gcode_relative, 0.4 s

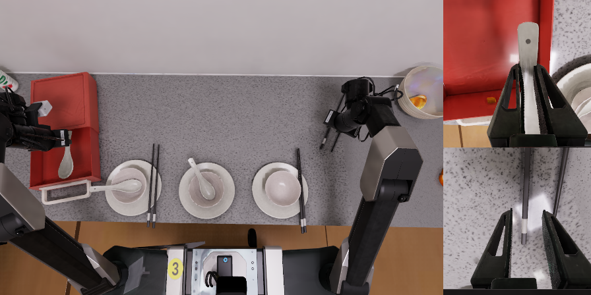R 455 -367 58, 17 -8 -98, -46 -89 -1, 27. L 370 470 137, 22 -6 -97, 13 -99 9, 14. Camera 151 11 843, 28 0 -96, 1 -100 1

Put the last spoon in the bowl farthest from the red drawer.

T1 G91 G1 X4.3 Y-3.6 Z-29.1 A0.0 B0.1 C0.0 S26.6
T2 G91 G1 X-9.9 Y-110.1 Z1.1 A2.4 B-4.4 C-7.6 S0.0
